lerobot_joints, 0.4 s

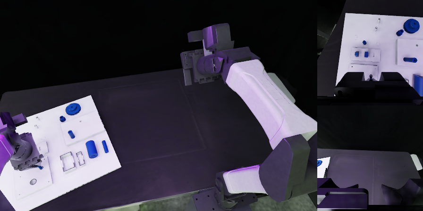R joints 0 72 70 -40 0 0, 336 -249 222, 74 1 -67, 0 -100 -1, 73. L joints 17 76 44 -32 0 0, 248 327 51, 40 13 -91, 29 -96 0, 9. Camera -131 8 719, 61 -16 -78, -25 -97 0
{"right_j1.pos": 0.3, "right_j2.pos": 71.9, "right_j3.pos": 70.1, "right_j4.pos": -40.5, "right_j5.pos": -0.3, "right_j6.pos": 0.3, "right_grip.pos": 99, "left_j1.pos": 17.4, "left_j2.pos": 76.5, "left_j3.pos": 43.6, "left_j4.pos": -32.1, "left_j5.pos": 0.0, "left_j6.pos": 0.3, "left_grip.pos": 12}

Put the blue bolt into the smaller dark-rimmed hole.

{"right_j1.pos": 0.3, "right_j2.pos": 71.9, "right_j3.pos": 70.1, "right_j4.pos": -40.5, "right_j5.pos": -0.3, "right_j6.pos": 0.3, "right_grip.pos": 99, "left_j1.pos": 17.1, "left_j2.pos": 79.9, "left_j3.pos": 45.2, "left_j4.pos": -32.5, "left_j5.pos": -0.2, "left_j6.pos": 0.5, "left_grip.pos": 0}
